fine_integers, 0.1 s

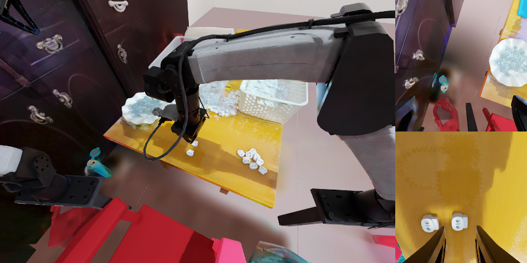R 177 43 42, 0 -1 -100, 94 -35 1, 33. L 277 450 313, 45 1 -89, 0 -100 -1, 98. Camera -80 -1 425, 59 6 -81, 6 -100 -2
17747,4311,4168,25730,17896,7,3261,27717,44991,31267,-30467,29,-7224,9820

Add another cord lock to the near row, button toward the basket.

16232,825,6434,26759,14853,116,3310,27711,44989,31278,-30467,29,-7227,9820
